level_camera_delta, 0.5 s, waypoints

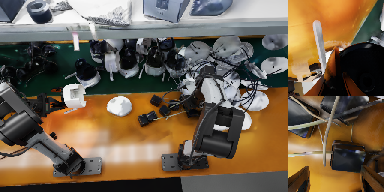R 230 754 390, -6 99 11, 95 3 30, 60. L -367 717 370, 66 68 32, -13 -32 94, 17. Camera 829, 1 86 51, 100 -1 0

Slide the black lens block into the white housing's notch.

R512505504497509497500 L500500500500500500483
